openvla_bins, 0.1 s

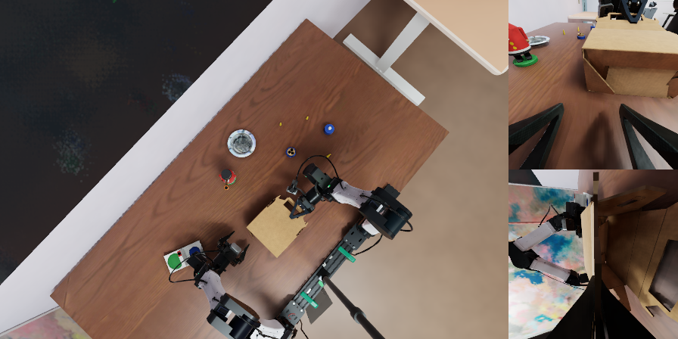R 148 176 1238, -71 68 19, 20 -6 98, 3. L -58 282 1285, 61 -65 46, 76 64 -11, 74. Camera 1345, -1 -13 -99

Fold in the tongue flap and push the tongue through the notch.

128 128 128 128 128 128 0 130 126 129 128 127 128 201
